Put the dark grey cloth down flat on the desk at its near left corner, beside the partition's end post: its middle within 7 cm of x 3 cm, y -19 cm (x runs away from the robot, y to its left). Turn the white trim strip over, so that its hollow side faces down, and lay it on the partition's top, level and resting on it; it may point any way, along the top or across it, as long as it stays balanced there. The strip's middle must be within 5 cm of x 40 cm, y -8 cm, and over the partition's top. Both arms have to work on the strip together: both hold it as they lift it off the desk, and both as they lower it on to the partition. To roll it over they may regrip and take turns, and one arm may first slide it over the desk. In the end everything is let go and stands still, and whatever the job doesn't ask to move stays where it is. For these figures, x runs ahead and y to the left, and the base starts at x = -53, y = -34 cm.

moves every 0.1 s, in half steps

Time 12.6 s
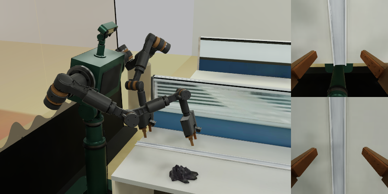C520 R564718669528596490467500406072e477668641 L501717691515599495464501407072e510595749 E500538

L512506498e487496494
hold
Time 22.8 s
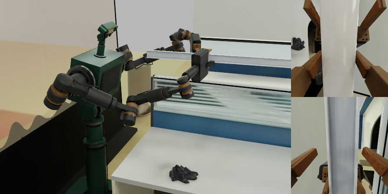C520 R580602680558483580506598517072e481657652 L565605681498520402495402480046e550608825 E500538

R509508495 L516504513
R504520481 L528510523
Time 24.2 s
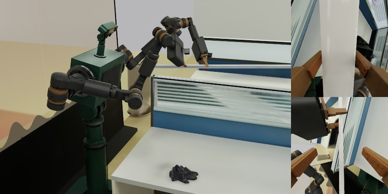C520 R550609693555562556500567426072e485637642 L580624701529581449501447416046e535579809 E500538

R457508521438490483500 L496534517548480501490
R469516520439490481500 L494536517548482501490
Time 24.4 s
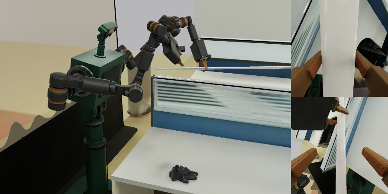C520 R546610695556568546505553415072e485633642 L580627703531587462507459409046e532576801 E500538

R479520523439488476500 L492540518546482504490
R484530525443486475500 L490540519545480506490
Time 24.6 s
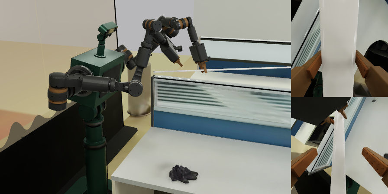C520 R544614697562573530515527405072e484630642 L579632706531594485515480403046e527577786 E500538

R489534528448486475500 L490540519543482507490
R490558525463490482500 L491534514530488506490
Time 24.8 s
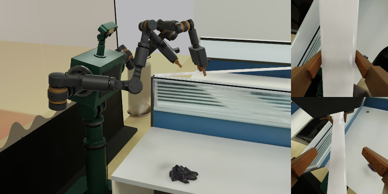C520 R543617699566572521520511403072e484630642 L578634708529596498520492402046e525580777 E500538

R491580521478494487500 L491528510517492504490
R494576513490496495500 L494516507507496502490
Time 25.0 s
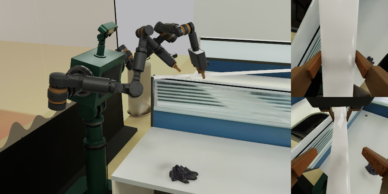C520 R542625702569570517523501403072e484635642 L577638709527596506522500402046e524582772 E500538

R498560505 L498506505
R500544500
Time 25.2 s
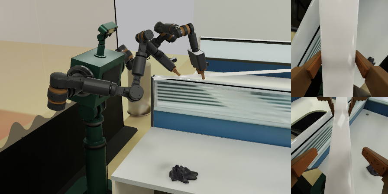C520 R541631703569570517524499403072e484640641 L576639709528596507522501403046e524582772 E500538

R500536500
R500524500
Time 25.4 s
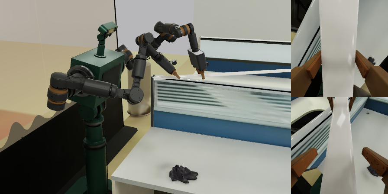C520 R541635703569571517524499403072e483643640 L576639709528596507522501403046e524582773 E500538

R500516500
R500508500
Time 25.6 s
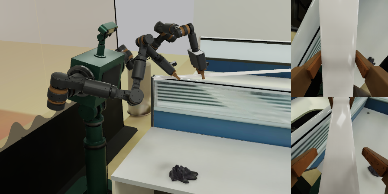C520 R541636703569571517524499403072e483644640 L576639709528596507523501403046e524582773 E500538

hold
hold
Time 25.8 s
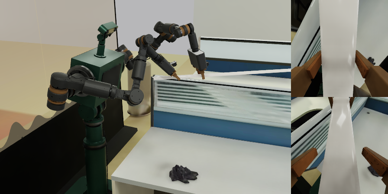C520 R541637703569571517524500403072e483644640 L576639709528596507523501403046e524582773 E500538

hold
R500500500500500500460
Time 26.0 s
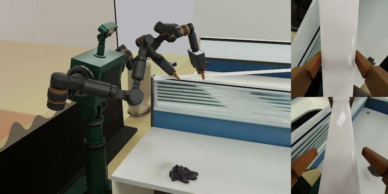C520 R541637703569571517524500403067e483644640 L576639709528596507523501403046e524582773 E500538

R500500500500500500460
R500498500500500500460
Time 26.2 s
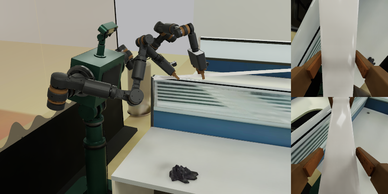C520 R541637703569571517524500403049e483644640 L576639710528596507523501403046e524582773 E500538

R500498500499500498460
R500500500499500498460
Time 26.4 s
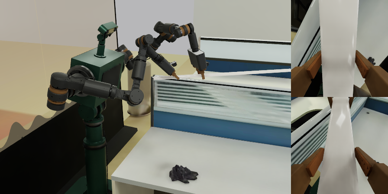C520 R541637703569570517524500403046e483644640 L576639710528596507522501403046e524582773 E500538

R500500500500500500460
R500508500500500500460 L500510500
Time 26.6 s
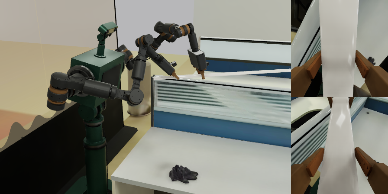C520 R541637702569570516524499403046e483645640 L576639709528596507522501403046e524582773 E500538

R500518500 L500518500
R501532502 L501530502
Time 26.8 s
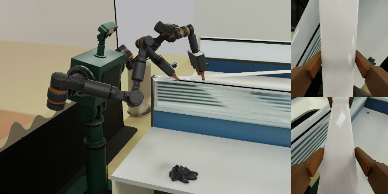C520 R541639703569570516524499403046e483646639 L577641709528596507522500403046e525582773 E500538

R501540502502500499490 L501540502502498499490
R500542500 L501540502
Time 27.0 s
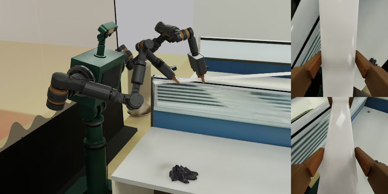C520 R542642703569570517524500403046e483649639 L577644710528596507522501403046e525583774 E500538

R500540500 L500538500
R500532500 L499532503
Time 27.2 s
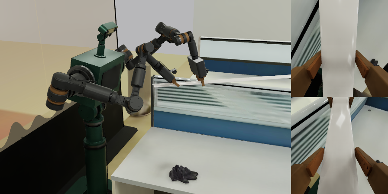C520 R542647703569570517524500403046e482652638 L577649710528596508523501403046e526583774 E500538

R500526500 L499524503
R500518500 L500516500
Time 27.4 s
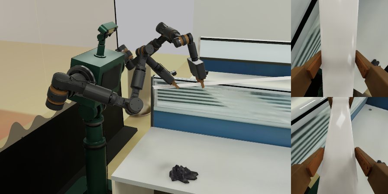C520 R541650703569570517524500403046e481655637 L577652710528596508523502403046e527584775 E500538

R500514500 L500514500
R500510500 L500510500
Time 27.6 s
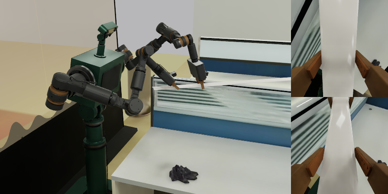C520 R541651703569570517524500403046e481656637 L577653710528596508523501403046e527584775 E500538

R500506500 L500506500
hold
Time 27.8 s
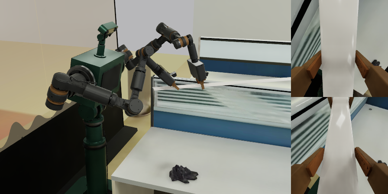C520 R542651703569570517524500403046e481656637 L577653710528596508523501403046e528584775 E500538

hold
hold
hold
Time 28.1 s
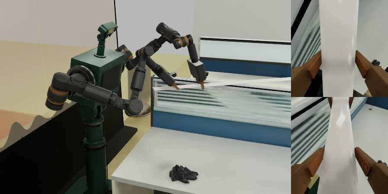C520 R542651703570570517524500403046e481656637 L577653710529596508523501403046e528584775 E500538

R500500500500500500527 L500500500500500500527
R500500500500500500527 L500500500500500500527
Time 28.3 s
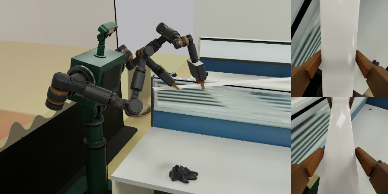C520 R542652703570570517524500403049e481656637 L577653710529596508524501403049e528584775 E500538

R500500500500500500523 L500500500500502500523
R500500500500500500511 L500500500500502500511
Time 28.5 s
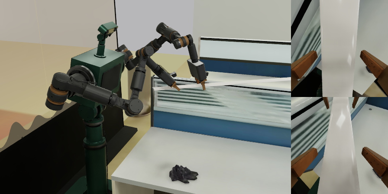C520 R542652703569570517524500403071e481656637 L577653710529596508524501403072e528584775 E500538

hold
hold
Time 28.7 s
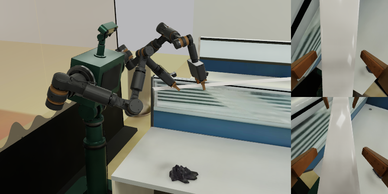C520 R542652703569570517524500403072e481656637 L577653710529596508524501403072e528584775 E500538

hold
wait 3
R499488498 L500492500
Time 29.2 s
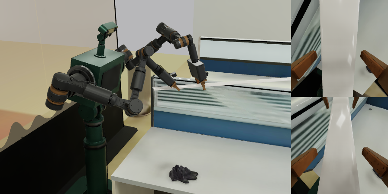C520 R542652703569570517524500403072e481656637 L577654710528596508524501403072e528584775 E500538

R499476498 L500484500
R500454494 L498470501
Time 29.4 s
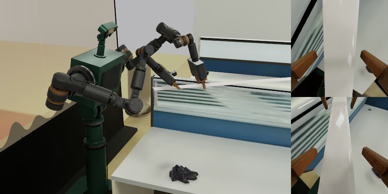C520 R542649702570570517523500403072e482654637 L577651711528596508524501403072e527584775 E500538

R499438487 L499458503
R500434466 L497444508
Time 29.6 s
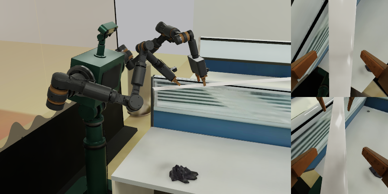C520 R542644701569570517523500403072e482650637 L577648711528596508524501403072e527583775 E500538

R499438447 L492438514
R501468418500498500500 L483440528
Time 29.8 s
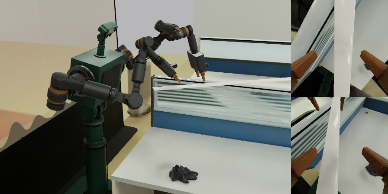C520 R541636694569570518524500403072e483647633 L576640713528596508524501403072e525579777 E500538

R502498399500496500500 L476442537
R503536385501494502500 L470450550
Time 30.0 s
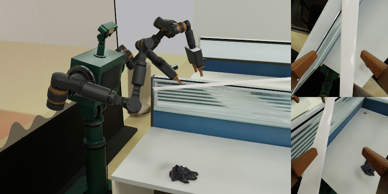C520 R541637683569570519527500404072e483650624 L573635717528596508523501403072e524575782 E500538

R502562383499494503500 L467460558
R501582386499494503500 L461466566
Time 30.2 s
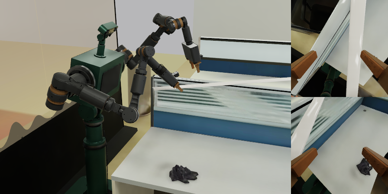C520 R541645671567571521530500405072e479658614 L569631724528596508524501403072e523570790 E500538

R502590394501494502500 L456472569
R500598399501494502500 L448478578
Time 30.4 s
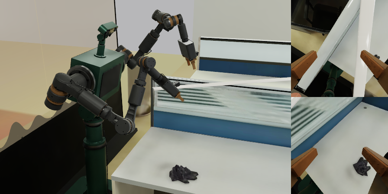C520 R541654660566571523533500405072e474667605 L563629732528596509524502403072e521566799 E500538

R499600402499494503500 L444482584
R498592417499496503500 L451484574
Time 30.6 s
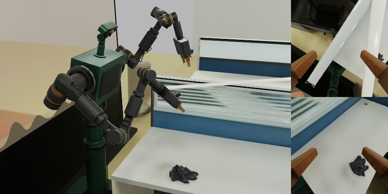C520 R541662653565572524535500406072e468674598 L559628739528596509524502403072e520564806 E500538

R497580431499496503500 L459488561
R494586429 L478494532
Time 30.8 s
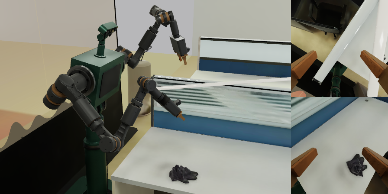C520 R541673644565572526537500407072e460681591 L554626746528596508524501403072e518562814 E500538

R495594420499496503500 L495496508
R490600412500494504500
